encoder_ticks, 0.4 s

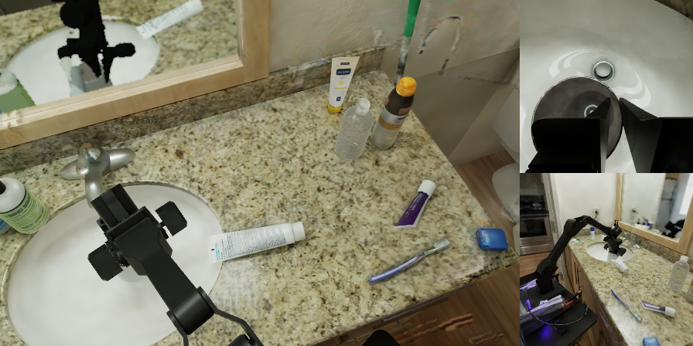R joints -2 133 103 -30 1 1, 560 -26 -40, 49 -4 -87, -6 -100 1, 8. Camera 146 0 758, 39 -35 -85, -67 -74 -1
2021,3563,3215,1709,2057,2058,8

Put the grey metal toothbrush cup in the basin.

2020,3574,3216,1716,2050,2055,0
